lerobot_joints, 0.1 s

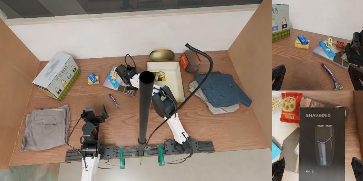R joints 39 132 111 -48 20 44, 452 31 101, 49 -7 -87, -16 -99 -1, 93. L joints -3 2 0 -7 -3 -12, 239 250 173, 99 1 -16, 4 -98 19, 94. Camera -104 18 1007, 47 -2 -88, -6 -100 -2
{"right_j1.pos": 39.2, "right_j2.pos": 131.7, "right_j3.pos": 110.8, "right_j4.pos": -47.9, "right_j5.pos": 20.4, "right_j6.pos": 43.7, "right_grip.pos": 99, "left_j1.pos": -3.0, "left_j2.pos": 1.9, "left_j3.pos": 0.2, "left_j4.pos": -7.5, "left_j5.pos": -2.7, "left_j6.pos": -11.7, "left_grip.pos": 100}

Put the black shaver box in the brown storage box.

{"right_j1.pos": 37.5, "right_j2.pos": 133.3, "right_j3.pos": 109.2, "right_j4.pos": -45.1, "right_j5.pos": 19.8, "right_j6.pos": 42.1, "right_grip.pos": 100, "left_j1.pos": -3.0, "left_j2.pos": 1.9, "left_j3.pos": 0.2, "left_j4.pos": -7.5, "left_j5.pos": -2.7, "left_j6.pos": -11.7, "left_grip.pos": 100}
